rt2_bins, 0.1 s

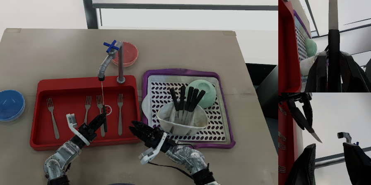R 325 -27 172, 48 86 15, 3 -19 98, 37. L 377 75 141, 75 -65 10, -20 -8 98, 16. Camera 12 2 885, 52 -6 -85, -3 -100 6

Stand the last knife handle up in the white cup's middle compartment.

0 129 137 123 121 117 136 138 128 128 128 128 128 128 255
